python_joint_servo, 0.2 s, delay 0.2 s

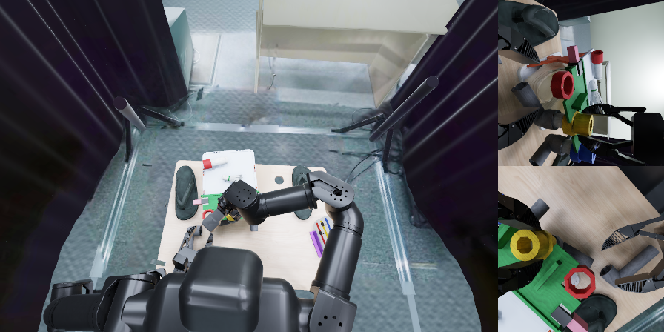R joints -98 -20 107 -121 -10 47 65, 345 29 194, 4 4 -100, 63 78 6, 44. L joints 7 65 -69 -121 19 -26 53, 278 142 136, 93 -31 -20, -32 -95 -1, 67. Camera 58 -46 1233, 44 1 -90, 5 -100 1
right.servo_j([-1.711, -0.357, 1.876, -2.113, -0.182, 0.822, 1.132])
right.gripper.move(0.044)
left.servo_j([0.120, 1.134, -1.210, -2.110, 0.332, -0.452, 0.925])
left.gripper.move(0.067)

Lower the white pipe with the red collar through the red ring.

right.servo_j([-1.731, -0.376, 1.910, -2.072, -0.093, 0.578, 1.176])
right.gripper.move(0.000)
left.servo_j([0.071, 1.322, -1.187, -2.009, 0.490, -0.689, 0.601])
left.gripper.move(0.068)
